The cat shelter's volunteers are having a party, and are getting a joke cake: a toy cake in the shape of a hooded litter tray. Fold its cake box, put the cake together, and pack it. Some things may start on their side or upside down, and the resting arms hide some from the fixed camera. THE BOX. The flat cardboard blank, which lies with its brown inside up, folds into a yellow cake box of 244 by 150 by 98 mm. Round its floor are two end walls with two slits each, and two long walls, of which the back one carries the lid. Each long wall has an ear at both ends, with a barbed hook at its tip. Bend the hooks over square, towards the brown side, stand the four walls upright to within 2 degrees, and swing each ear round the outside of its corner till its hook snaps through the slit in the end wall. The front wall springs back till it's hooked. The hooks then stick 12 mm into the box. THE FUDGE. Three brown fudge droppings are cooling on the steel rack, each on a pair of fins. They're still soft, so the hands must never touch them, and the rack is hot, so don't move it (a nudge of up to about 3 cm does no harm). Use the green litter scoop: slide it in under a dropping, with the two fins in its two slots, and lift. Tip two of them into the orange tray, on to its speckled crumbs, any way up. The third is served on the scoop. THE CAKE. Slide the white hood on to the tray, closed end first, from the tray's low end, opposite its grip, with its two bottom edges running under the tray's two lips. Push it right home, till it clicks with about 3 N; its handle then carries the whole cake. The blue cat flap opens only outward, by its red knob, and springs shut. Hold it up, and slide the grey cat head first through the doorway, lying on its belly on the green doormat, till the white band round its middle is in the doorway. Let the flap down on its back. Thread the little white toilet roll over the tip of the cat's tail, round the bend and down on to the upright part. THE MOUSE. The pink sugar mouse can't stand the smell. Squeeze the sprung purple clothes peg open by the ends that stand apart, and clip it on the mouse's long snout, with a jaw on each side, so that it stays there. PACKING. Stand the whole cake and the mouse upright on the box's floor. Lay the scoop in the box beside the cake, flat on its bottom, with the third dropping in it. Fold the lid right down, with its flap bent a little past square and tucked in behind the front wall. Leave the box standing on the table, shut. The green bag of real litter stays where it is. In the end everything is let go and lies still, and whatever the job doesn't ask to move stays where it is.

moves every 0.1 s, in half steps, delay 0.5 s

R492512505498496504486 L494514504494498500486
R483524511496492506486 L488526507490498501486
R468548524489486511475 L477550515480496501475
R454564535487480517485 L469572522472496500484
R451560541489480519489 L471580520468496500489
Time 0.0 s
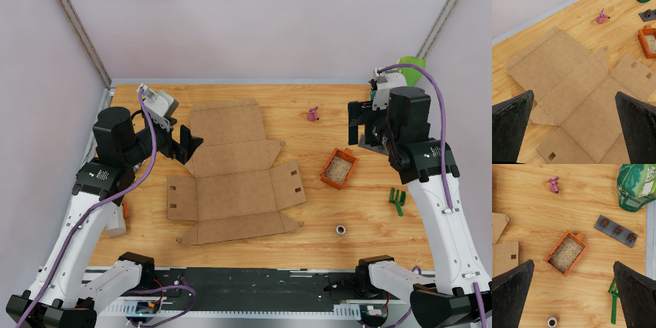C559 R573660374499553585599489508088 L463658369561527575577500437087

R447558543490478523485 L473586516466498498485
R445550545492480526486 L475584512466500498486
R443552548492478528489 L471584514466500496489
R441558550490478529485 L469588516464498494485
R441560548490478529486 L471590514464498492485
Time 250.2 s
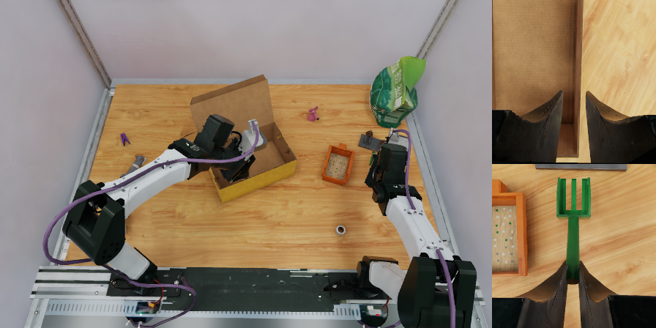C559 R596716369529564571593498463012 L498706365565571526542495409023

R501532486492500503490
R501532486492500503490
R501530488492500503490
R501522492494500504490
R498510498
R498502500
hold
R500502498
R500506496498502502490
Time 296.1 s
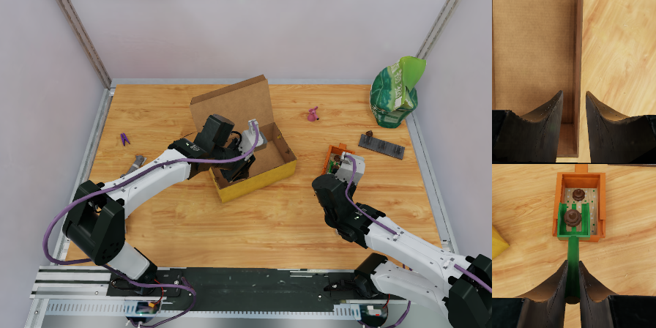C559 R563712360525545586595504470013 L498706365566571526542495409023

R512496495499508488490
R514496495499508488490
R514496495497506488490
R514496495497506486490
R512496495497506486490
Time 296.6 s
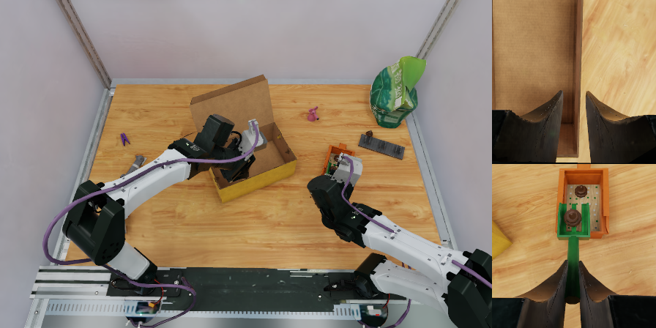C559 R561713360525545586595505469013 L498706365566571526542495409023

R512496495497506486490
R514496495497506486490
R514496495497506486490
R514496495497506486490
R514494495499506488490
R514494495497506488490
R512496495499506488490
R510496495499506488490
R510496497499506490490
R510498497499504490490
R510496497499504492490
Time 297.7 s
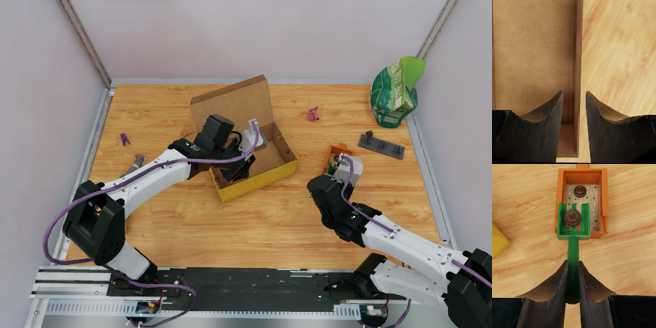C559 R562713360526545585595504469013 L498706365566571526542495409023

R510496497499504492490
R510496497499504492490
R510496497499504492490
R510496497499504492490
R508496497499504492490
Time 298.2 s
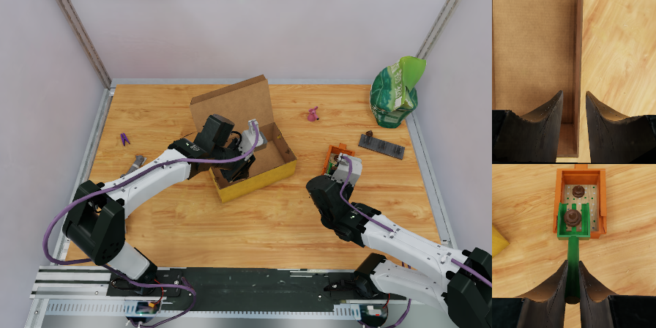C559 R562713359527545585595503468013 L498706365566571526542495409023

R506498498500504494490
R504500498
hold
hold
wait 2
R500508498496500500490
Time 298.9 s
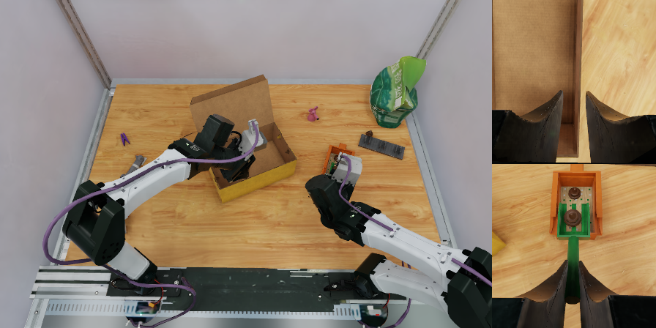C559 R563712359529544585594500467013 L498706365566571526542495409023

R498512500492500501490
R500516504486500505490
R497516508479498509490
R497510510473498512490
R497508510469496516490
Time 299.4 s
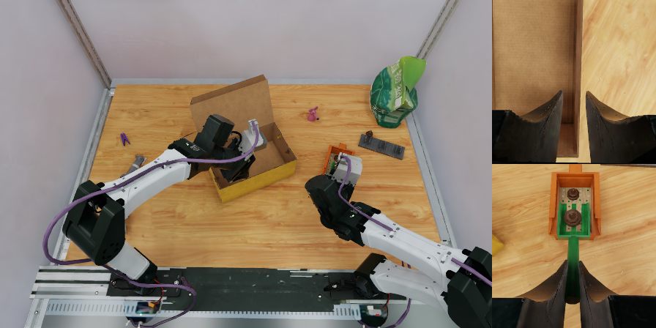C559 R563712359530544585594500467013 L498706365566571526542495409023

R495506510465494516490
R495508508463494518490
R496512506461492516490
R496512504461490516490
R494514498467490512490
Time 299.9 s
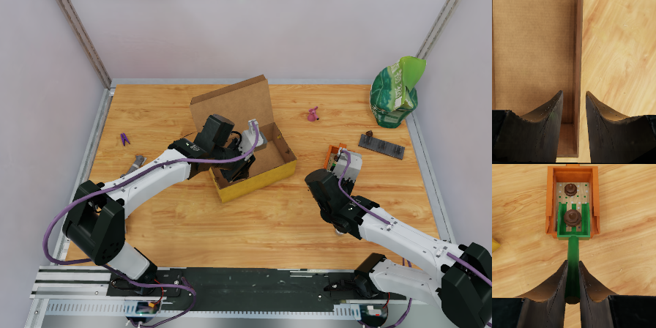C559 R564713361531551580594498465013 L498706365566571526542495409023

R494512498469488512490
R494510498469488512490
R496508498473490510490
R494506500477490509490
R492508495481490509490
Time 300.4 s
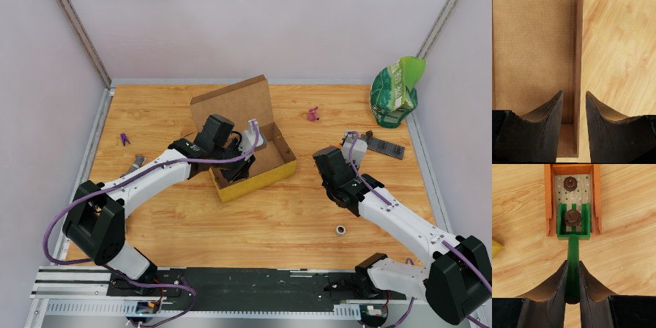C559 R565711365528567569593500462013 L498706365566571526542495409023

R494508494486490507490
R496506496490492505490
R494504496492492505490
R494504498494492506490
R494502498494494506490
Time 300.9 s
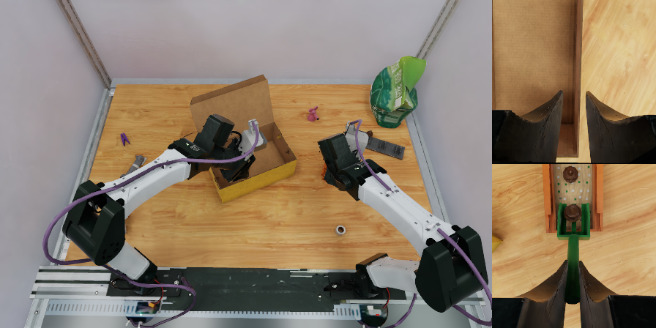C559 R565712366524575561593499463013 L498706365566571526542495409023

R496504498496494504490
R496504498496494504490
R496504500496494504490
R496504500496494504490
R496504500496494504490
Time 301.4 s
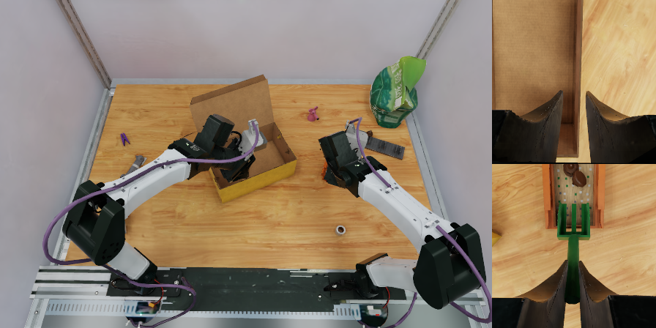C559 R565712365523578559593499464013 L498706365566571526542495409023

R496504500496494504490
R496504500496494504490
R496502500496494504490
hold
hold
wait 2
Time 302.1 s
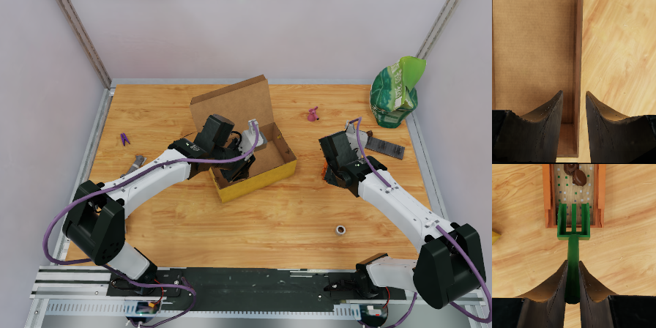C559 R565712365522578558594499465013 L498706365566571526542495409023

hold
hold
hold
R500492498
R500486498502502500490
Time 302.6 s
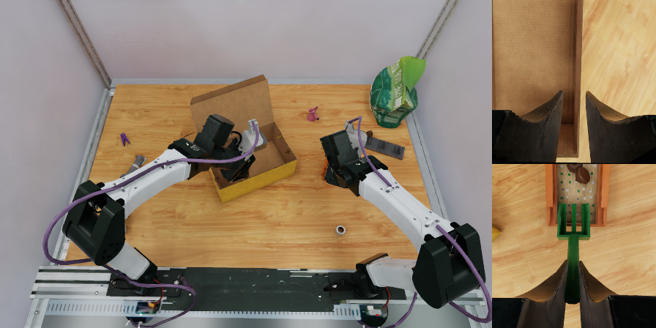C559 R564712365520579557595500467013 L498706365566571526542495409023

R498470496508502499490
R499456492512502497490
R497448488518502493490
R499442486523502491490
R506458500520504493490
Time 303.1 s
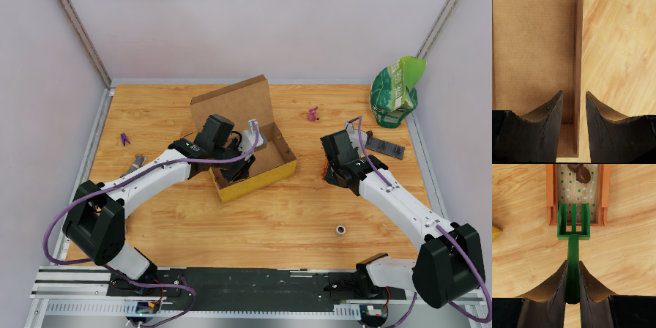C559 R564712365520580557595500467013 L498706365566571526542495409023

R519478515516506495490
R537494543514506495490
R548504567518504493490
R538506561516502495490
R530514564514494495490
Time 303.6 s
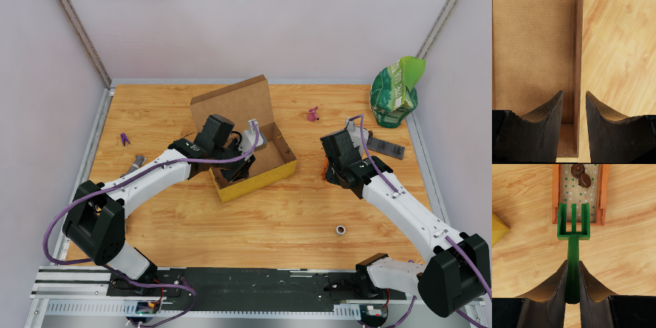C559 R563706364520576562595500470013 L498706365566571526542495409023

R528518568514490495490
R528518566514492497490
R533520572516492497490
R531518576518490497490
R526512568518490497490
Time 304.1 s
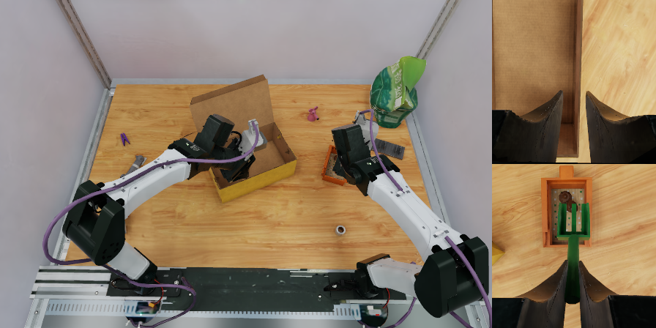C559 R571704371525571566594499466013 L498706365566571526542495409023

R529514574520490497490
R529512576520488497490
R528510570520490497490
R531510574520490497490
R531504580522490497490
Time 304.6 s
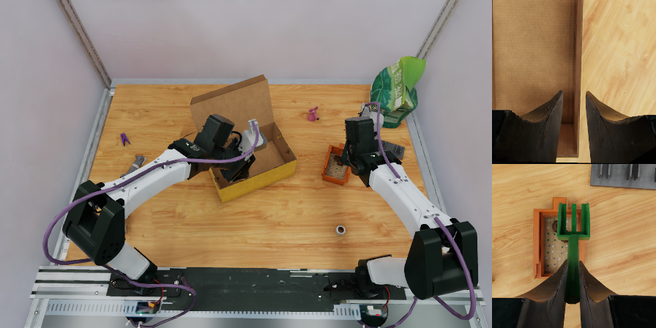C559 R579708383526567570594499467013 L498706365566571526542495409023

R525498574522490497490
R531494582524492498490
R530482592528490496490
R526472590530492498490
R530474588530492496490
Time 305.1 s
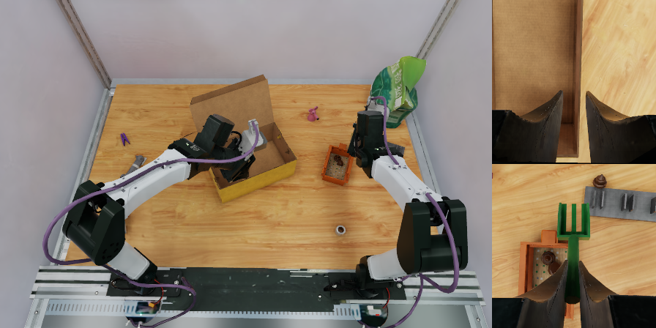C559 R586712393525563574595498470013 L498706365566571526542495409023

R525476580528492498490
R525476578526492498490
R516474561524492498490
R511476551522492497490
R507478545520494497490
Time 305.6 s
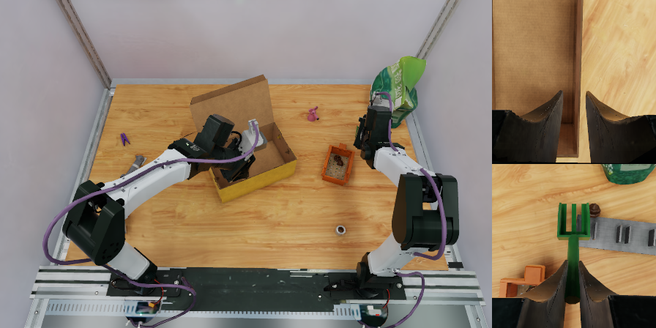C559 R594717405524559577596498471013 L498706365566571526542495409023

R507482545520494497490
R507484541518496499490
R506486532518496499490
R502484528516496499490
R502484526516496499490
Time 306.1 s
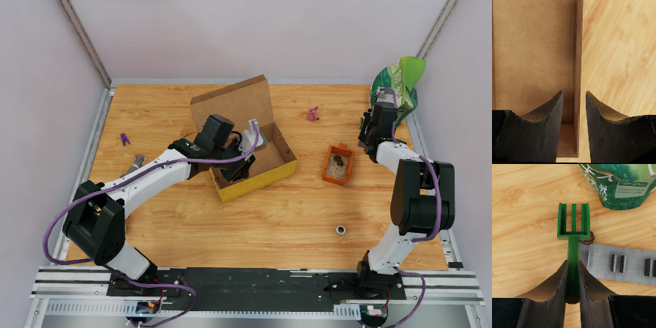C559 R599719412523555581596498473013 L498706365566571526542495409023

R500486524516496499490
R501488522514498499490
R499490520514498499490
R499488518514498501490
R497484516514498501490
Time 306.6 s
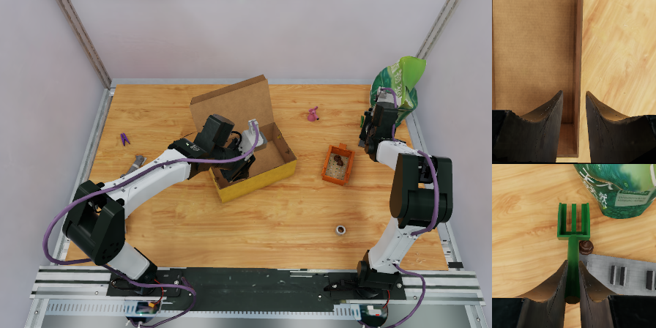C559 R600721415523554581597498474013 L498706365566571526542495409023

R497484514512498501490
R497484514512498501490
R497484512512498501490
R497484512512498501490
R497484512512498501490
